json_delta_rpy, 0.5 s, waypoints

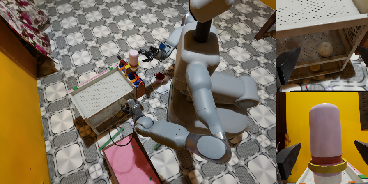R 337 -45 540, 63 67 40, 73 -68 0, 86. L 365 250 398, 50 -67 -56, -80 -60 0, 87. Camera 208 707 1366, 9 -49 -87, -98 -18 0

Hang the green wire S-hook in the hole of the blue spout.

{"right": {"position": {"x": -2.9, "y": -1.1, "z": 86.1}, "rotation": {"roll": -0.3, "pitch": -0.1, "yaw": -0.3}, "grip": 0.42}, "left": {"position": {"x": -0.1, "y": 0.2, "z": 0.1}, "grip": 0.87}}
